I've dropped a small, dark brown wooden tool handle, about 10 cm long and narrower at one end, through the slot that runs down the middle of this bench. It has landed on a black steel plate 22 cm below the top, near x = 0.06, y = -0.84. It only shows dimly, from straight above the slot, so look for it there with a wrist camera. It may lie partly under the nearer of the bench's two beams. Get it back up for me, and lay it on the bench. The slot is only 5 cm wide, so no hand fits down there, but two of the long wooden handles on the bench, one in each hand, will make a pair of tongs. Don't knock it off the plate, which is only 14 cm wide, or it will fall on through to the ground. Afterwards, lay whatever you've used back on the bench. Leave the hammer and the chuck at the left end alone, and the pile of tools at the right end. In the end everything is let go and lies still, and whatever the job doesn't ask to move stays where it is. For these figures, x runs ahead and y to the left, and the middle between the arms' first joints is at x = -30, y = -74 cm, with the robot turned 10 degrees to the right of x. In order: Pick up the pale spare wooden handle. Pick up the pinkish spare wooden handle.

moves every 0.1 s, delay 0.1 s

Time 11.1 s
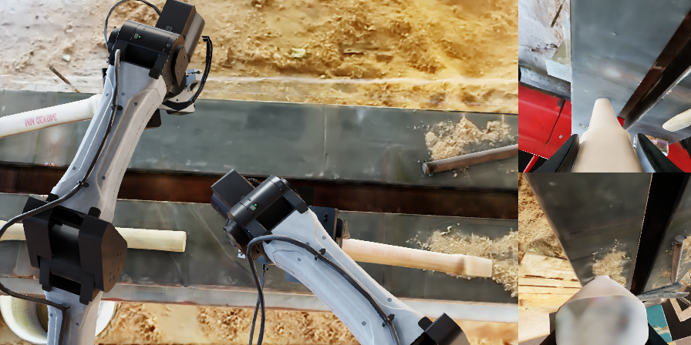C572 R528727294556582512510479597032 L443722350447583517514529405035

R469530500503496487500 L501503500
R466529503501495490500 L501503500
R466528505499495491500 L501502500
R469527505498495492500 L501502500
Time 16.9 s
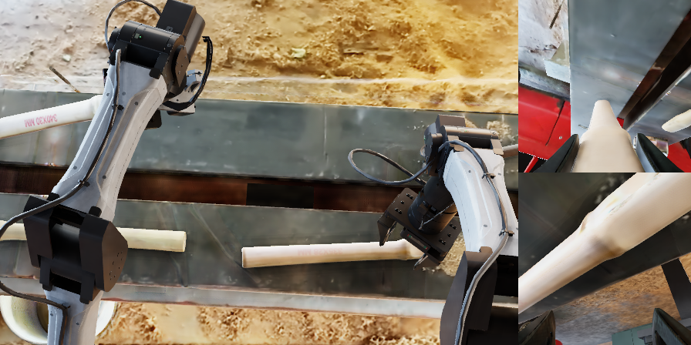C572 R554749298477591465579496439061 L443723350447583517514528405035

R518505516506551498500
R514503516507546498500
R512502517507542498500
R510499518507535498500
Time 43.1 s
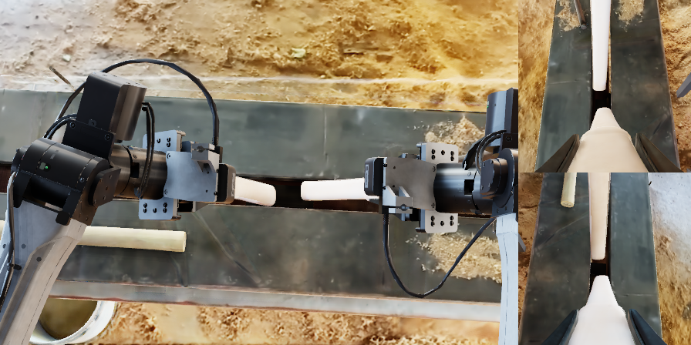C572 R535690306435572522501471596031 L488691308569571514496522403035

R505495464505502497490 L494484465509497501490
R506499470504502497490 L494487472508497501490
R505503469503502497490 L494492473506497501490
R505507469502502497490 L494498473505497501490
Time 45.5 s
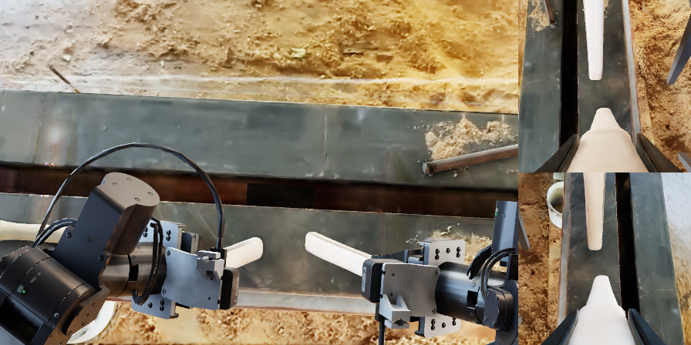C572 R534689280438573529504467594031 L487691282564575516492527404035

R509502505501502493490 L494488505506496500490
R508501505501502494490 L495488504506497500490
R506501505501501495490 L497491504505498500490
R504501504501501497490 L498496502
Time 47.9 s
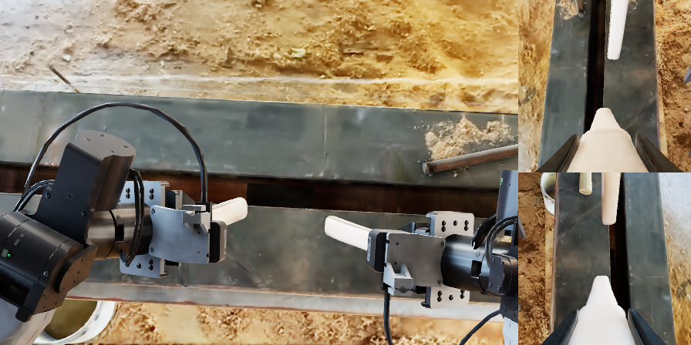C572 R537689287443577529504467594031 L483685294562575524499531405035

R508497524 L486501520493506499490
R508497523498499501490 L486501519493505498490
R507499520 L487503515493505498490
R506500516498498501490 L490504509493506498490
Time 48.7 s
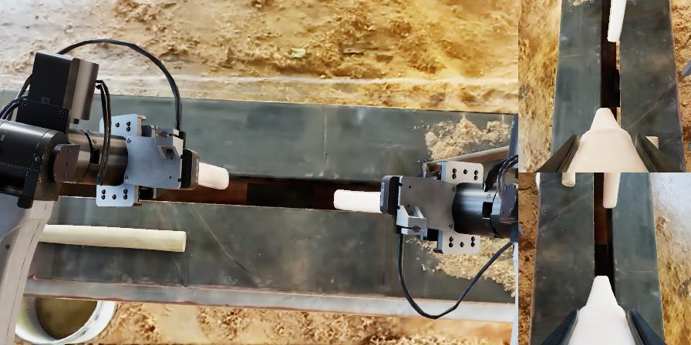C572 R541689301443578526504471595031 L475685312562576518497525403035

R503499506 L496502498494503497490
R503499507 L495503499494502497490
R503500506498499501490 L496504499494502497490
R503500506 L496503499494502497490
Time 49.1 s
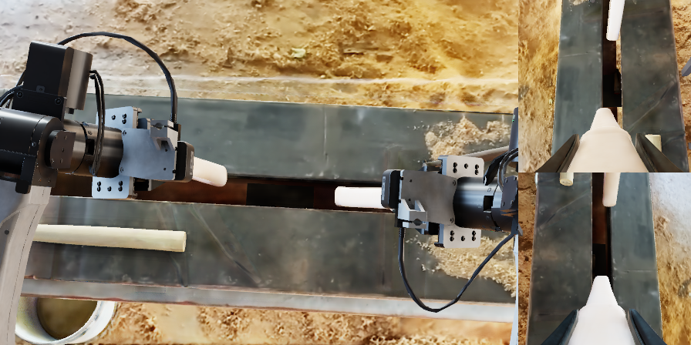C572 R542689303443578526504471596031 L474686314562576517496524403035

R503500504 L497502497494502497490
R503500502 L498501495494502498490
R502500500 L499502492494502498490
R502499500 L500502491494502498490
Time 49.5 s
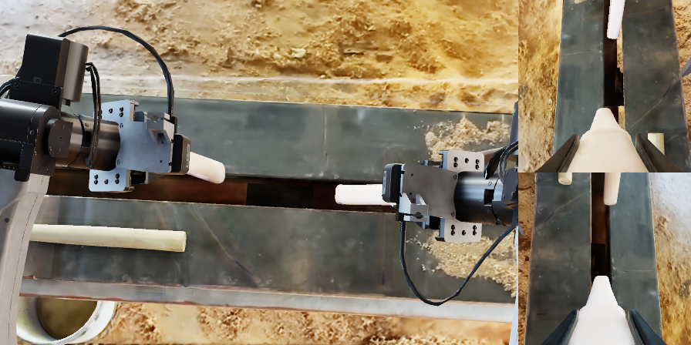C572 R542689305443578525504471596031 L473686316563576516496523403035

L500502491495501497490
L500502492495501497490
L500502493495501498490
L500503494496501499490
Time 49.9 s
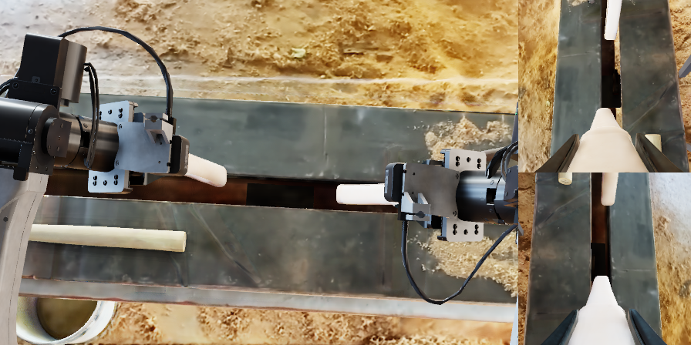C572 R543689305443578525504472596031 L473686315564576514496522402035

L500503496497501499490
L500502499
hold
hold
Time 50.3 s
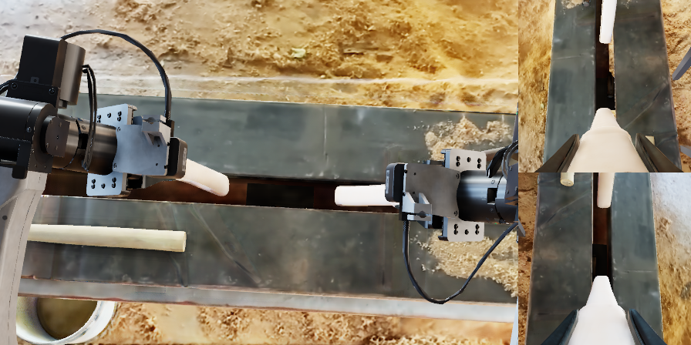C572 R542689304442578524503472596031 L473686314565575512495519402035

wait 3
R500503503 L500503501
R501506506 L500506502
R501511508 L500511504
R501516510 L501514505
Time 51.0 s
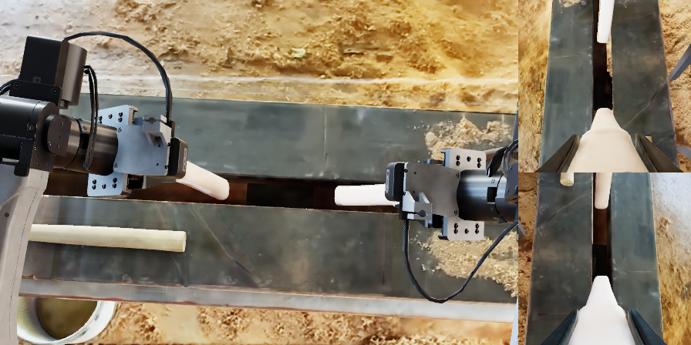C572 R542689305442578524503472596031 L473687314565576510495518402035

R501521508 L501515505503499500490
R500524506498500500490 L501514505504499500490
R501525506 L502517506504499501490
R502525507499500500490 L503523511503499502490
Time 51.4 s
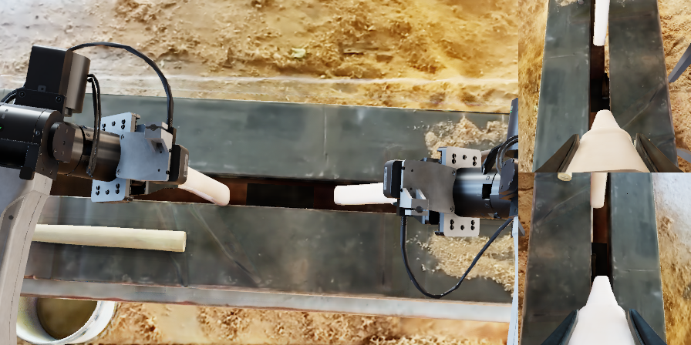C572 R543695307442578523503473596031 L473691313566574510495517402035

R503527509498500500490 L506531515501498504490
R505529512 L508529514501498504490
R507533514498500500490 L513528513501497504490
R509536515 L515529514501497504490
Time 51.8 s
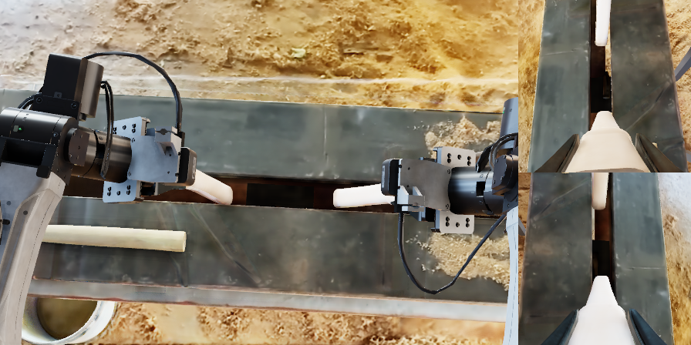C572 R543701309441578522503475597031 L474699315566575509495517402035

R509536514498499501490 L517530514501497505490
R509536514 L518531515501497505490
R509536512499499501490 L519531514501497505490
R509536511498499501490 L520531514501496505490
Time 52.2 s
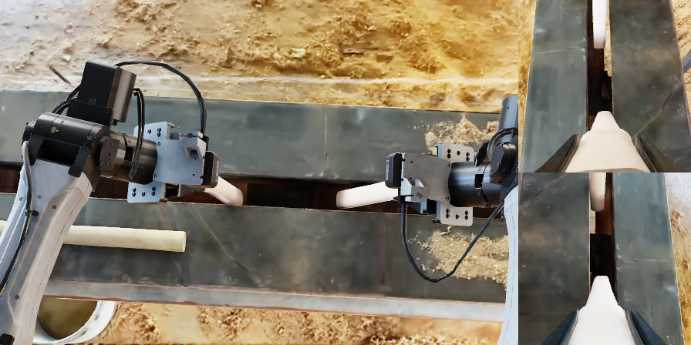C572 R547712314441578520504478598031 L481710318564576508494516401035

R509536510498500501490 L519532513501496505490
R509537510498500501490 L519532513501497505490
R507538508498500501490 L517533513501497505490
R506537509498500501490 L515532513501497504490
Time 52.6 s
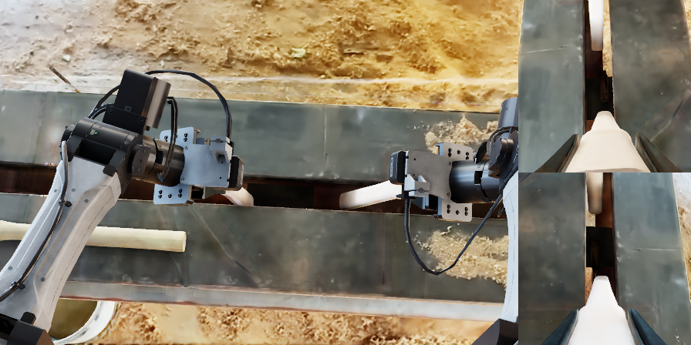C572 R550722317440578518505481598031 L487720319562578507493514401035

R503528506 L510523511502497504490
R502525504499500501490 L506520510502497503490
R501522502499500501490 L504518509502498503490
R500522501 L503518508502498503490
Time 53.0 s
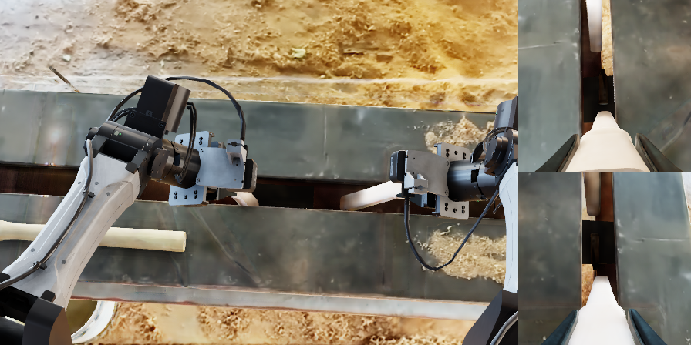C572 R552730320440578517505483598031 L490728321561579506493513401035

R500522501497500501490 L503517508502498503490
R499520500 L503514507502498503490
R499517499 L502512506502499503490
R499516498 L501511506502499503490
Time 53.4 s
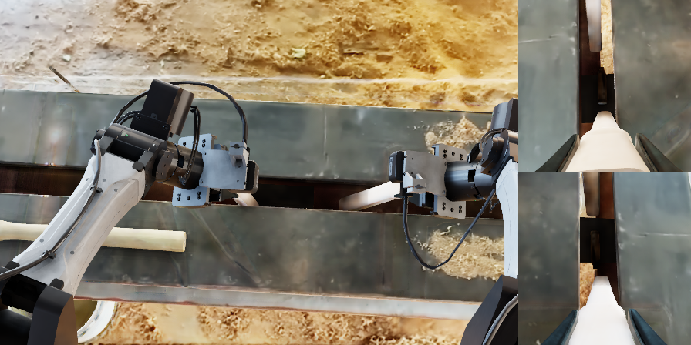C572 R552735321439578516505484599031 L491733322561579505493512401035

R498515498 L501511506502498503490
R498516498497500501490 L501511506502499503490
R498515497497500501490 L500510505502499503490
R498512496 L500507505502499503490
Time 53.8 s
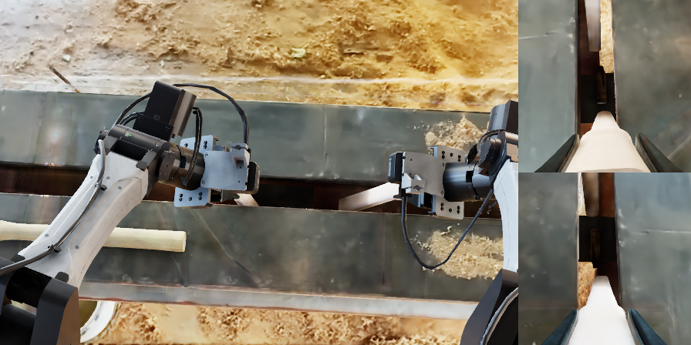C572 R552737322439578516505484599031 L491735322560580505493511401035

R498509496 L500505504503499502490
R498507496 L500503504503499502490
R498507495 L500503504503498502490
R498507495 L500501504502498503490
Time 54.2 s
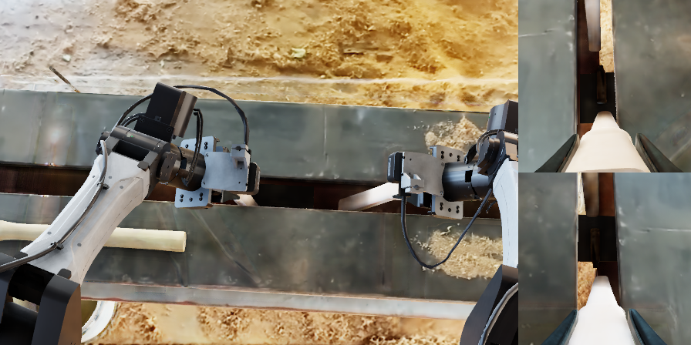C572 R552739322439578516506485599031 L491737322560580505493511401035

R497507495 L500501504502499503490
R498506496 L500500504502499502490
R498504496 L501499503
R498502497 L501499503
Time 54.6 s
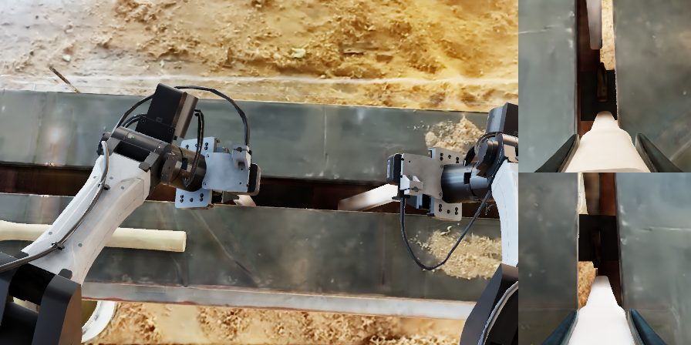C572 R552740322439578516506484599031 L491738323559580505493512401035

R498501498 L501498502
R499500498 L500498502
R499500498 L500498501
R499500499 L500498501
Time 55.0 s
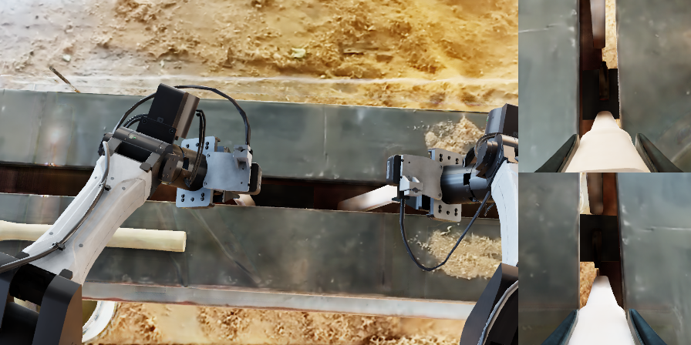C572 R552740321439578515506485599031 L491738323558581506494512401035

L500498501
L500498501
L500498501
L500498501
L500498501
L500498501
L500498501
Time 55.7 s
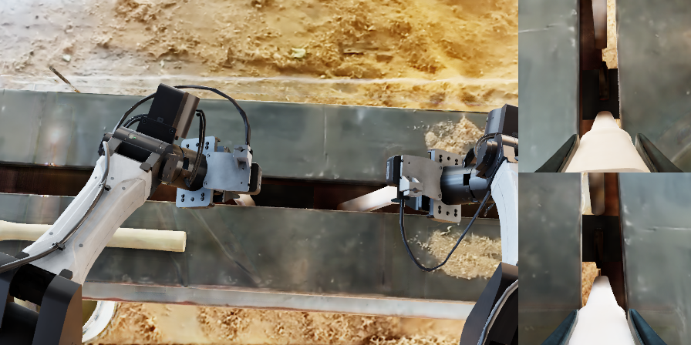C572 R552740321439578515506486599031 L491738323558581506494512401035

hold
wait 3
R498504502 L502503500
R496508503 L504507500
R494514504499500500490 L507512501499500498490
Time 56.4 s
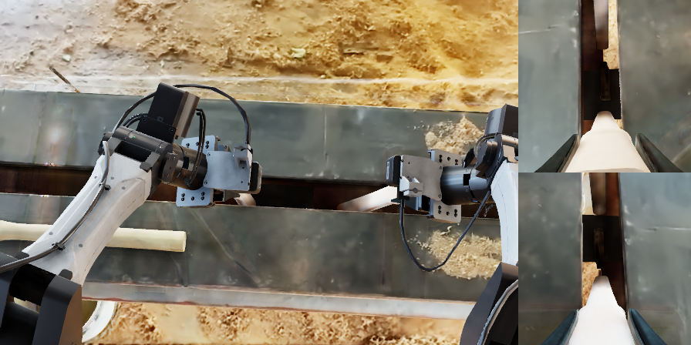C572 R552741321439578515506486599031 L491737323559581507494513401035

R492518504 L510516502
R492517503 L509517500497501498490
R494515503499501500490 L509518497497501498490
R496512504 L508516497497501498490
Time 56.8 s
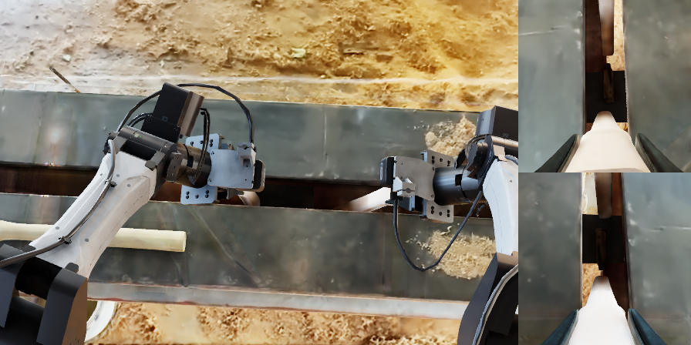C572 R550745321438578513505488599031 L493740325559580507494514401035

R496512504 L508515496497501498490
R495511503 L507515495497501498490
R495511503 L507515495497501498490
R495510503499500500490 L508515495497501498490
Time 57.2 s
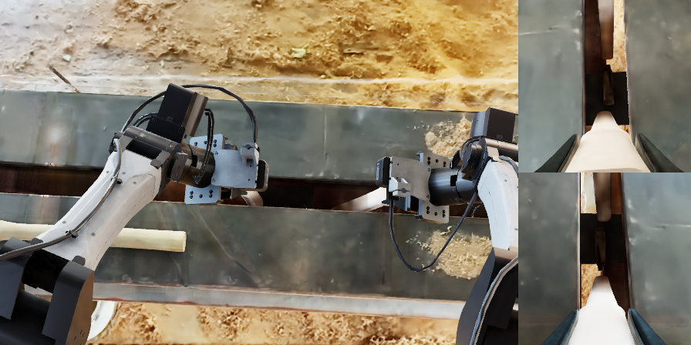C572 R550747322438578513506488599031 L494742326559580507494513401035

R496509503 L508514495497501498490
R496508502 L507514495497501498490
R496505502 L506512494
R497504502 L505511494
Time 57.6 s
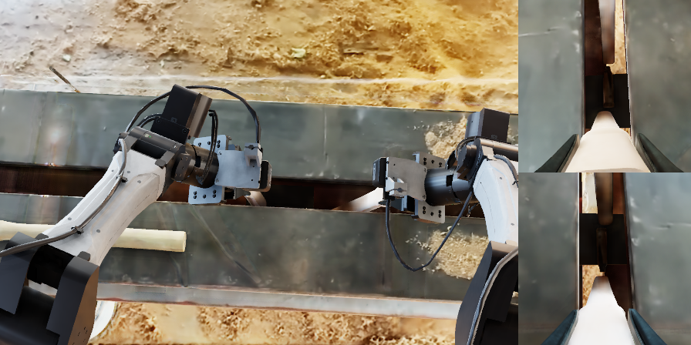C572 R549750322438578512506489599031 L495743326560580506494513401035

R498504502 L505510494
R498504501 L504510494
R498504501 L503510494
R498504501 L503510494
R498504501 L503510494
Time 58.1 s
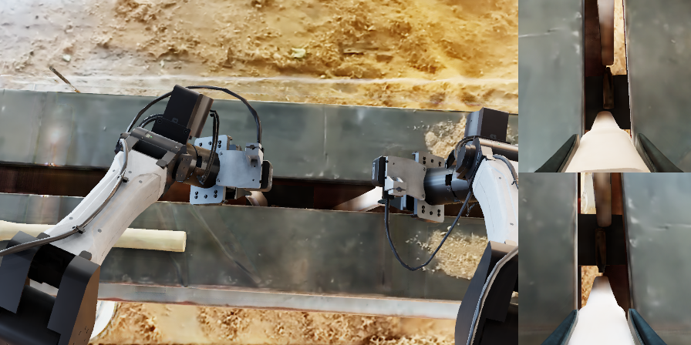C572 R548750323438578513506489599031 L495744326560580506494513401035

R499504500 L503508494
R499504499 L502505495
R500503499 L501502497
R500503499
